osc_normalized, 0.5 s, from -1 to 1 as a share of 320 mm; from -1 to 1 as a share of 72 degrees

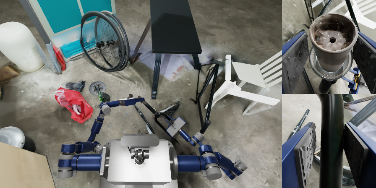R 411 -230 332, 80 46 -39, 60 -65 46, 27. L 503 -14 471, 36 -88 -31, -45 -45 77, 45. Camera -142 3 1584, 53 -1 -85, 1 -100 2

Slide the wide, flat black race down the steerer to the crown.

[0.113, 0.196, 0.172, 0.000, 0.000, 0.000, 1.00, 0.001, 0.001, 0.001, -0.001, 0.000, 0.000, 1.00]
